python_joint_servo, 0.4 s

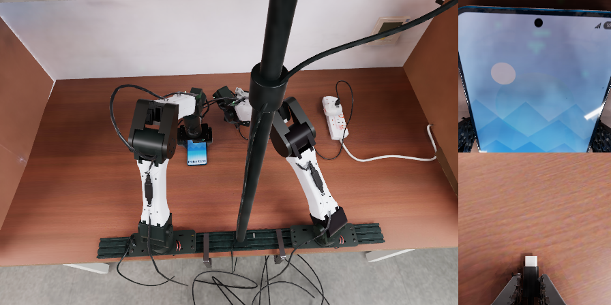R joints 33 139 99 -25 31 46, 501 -29 14, 59 -23 -78, -35 -94 2, 9. L joints -15 123 81 -50 0 -16, 370 156 13, -2 0 -100, 4 -100 0, 76. Camera -174 41 881, 50 -1 -87, -4 -100 -1
right.servo_j([0.574, 2.433, 1.736, -0.435, 0.536, 0.797])
right.gripper.move(0.009)
left.servo_j([-0.257, 2.139, 1.421, -0.870, 0.004, -0.285])
left.gripper.move(0.076)

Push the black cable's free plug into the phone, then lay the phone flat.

right.servo_j([0.582, 2.242, 1.618, -0.449, 0.476, 0.667])
right.gripper.move(0.000)
left.servo_j([-0.256, 2.084, 1.565, -1.067, 0.002, -0.386])
left.gripper.move(0.063)
